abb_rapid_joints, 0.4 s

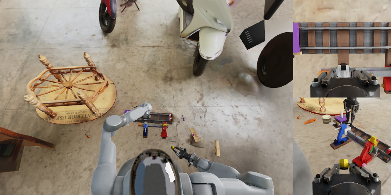R joints -61 15 -37 104 37 18 3, 268 -197 191, 52 63 -57, 77 -64 0, 22. L joints -9 -82 81 -48 -149 39 -48, 534 42 136, 0 2 -100, -5 -100 -2, 30. Camera 46 17 1541, 47 1 -88, 0 -100 -1
T_ROB_R: MoveAbsJ [-61.5,15.2,-37.0,103.8,37.2,18.4,2.7], vmax, fine, tool0;
T_ROB_R: g_MoveTo 21.8;
T_ROB_L: MoveAbsJ [-8.7,-81.8,81.0,-47.5,-148.7,39.1,-48.0], vmax, fine, tool0;
T_ROB_L: g_MoveTo 30.1;

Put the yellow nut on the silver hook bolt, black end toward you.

T_ROB_R: g_MoveTo 0.0;
T_ROB_L: MoveAbsJ [-7.1,-82.6,79.8,-45.0,-147.4,40.1,-47.0], vmax, fine, tool0;
T_ROB_L: g_MoveTo 25.3;
